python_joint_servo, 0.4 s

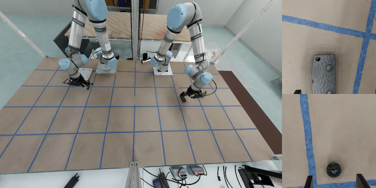R joints 46 -92 140 -138 -89 -40, 339 -518 45, -1 1 -100, -8 -100 -1, 56. L joints -58 -102 -120 -48 90 21, 475 520 70, 0 0 -100, 19 -98 0, 88. Camera 866 9 805, -50 7 -86, 3 100 6
right.servo_j([0.799, -1.605, 2.443, -2.410, -1.560, -0.695])
right.gripper.move(0.056)
left.servo_j([-1.008, -1.780, -2.095, -0.835, 1.573, 0.364])
left.gripper.move(0.088)

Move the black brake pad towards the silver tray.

left.servo_j([-0.958, -1.802, -2.138, -0.776, 1.569, 0.395])
left.gripper.move(0.089)
